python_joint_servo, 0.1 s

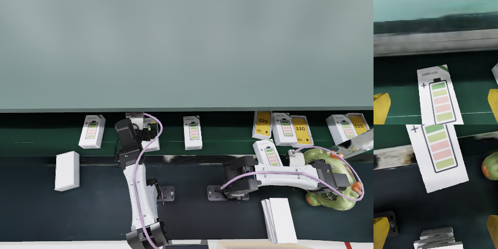R joints -92 74 68 -81 -21 -84, 53 -391 178, 36 -7 -93, -13 -99 3, 94. L joints 18 45 44 -33 15 11, 272 221 223, 84 -1 -55, -2 -100 -1, 94. Camera -104 23 944, 46 -1 -89, -1 -100 0
right.servo_j([-1.600, 1.286, 1.193, -1.417, -0.375, -1.470])
right.gripper.move(0.094)
left.servo_j([0.307, 0.792, 0.763, -0.580, 0.263, 0.190])
left.gripper.move(0.094)

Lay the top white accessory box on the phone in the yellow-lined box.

right.servo_j([-1.711, 1.320, 1.223, -1.488, -0.212, -1.643])
